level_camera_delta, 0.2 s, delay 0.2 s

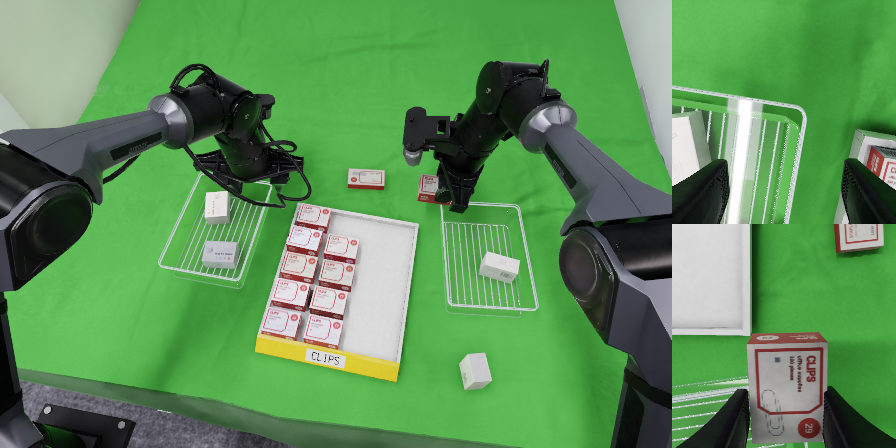R 167 584 426, -17 98 8, 16 -5 99, 37. L -129 607 448, 1 98 20, 100 0 -4, 58. Camera 689, 0 85 52, 100 0 0

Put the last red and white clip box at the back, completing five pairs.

R429511497498503502489 L460500497489492499499
